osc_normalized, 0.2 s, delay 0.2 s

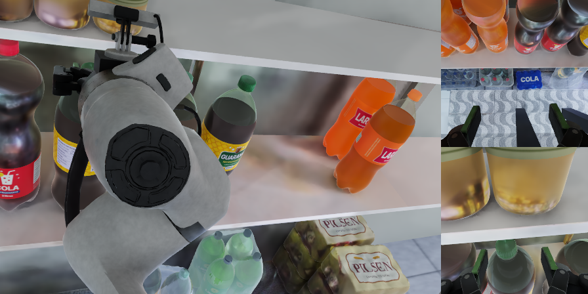R 526 99 353, 92 -5 -39, -5 -100 -1, 68. L 345 409 400, 46 0 -89, 2 -100 1, 85. Camera 3 204 718, 63 -44 -64, -31 -90 31

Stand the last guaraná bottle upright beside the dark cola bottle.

[-0.163, 0.009, 0.027, 0.002, 0.067, -0.005, -0.59, 0.000, 0.000, 0.000, 0.000, 0.000, 0.000, -0.99]
